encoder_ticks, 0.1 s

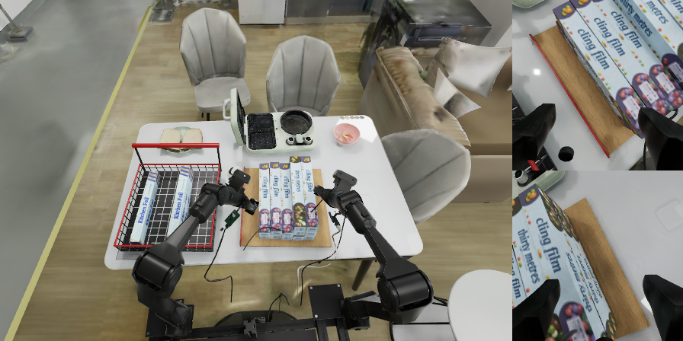R joints 12 79 -60 -12 43 48, 347 -247 191, 54 -4 -84, -41 -88 -22, 84. L joints -27 93 -77 -14 47 18, 352 66 196, 38 -37 -85, -63 -77 6, 83. Camera -118 30 1055, 57 -1 -82, -4 -100 -1
2184,2944,1363,1908,2542,2598,84,1735,3101,1172,1888,2587,2252,83

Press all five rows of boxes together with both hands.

2168,2951,1365,1850,2493,2585,83,1761,3121,1173,1923,2550,2242,84
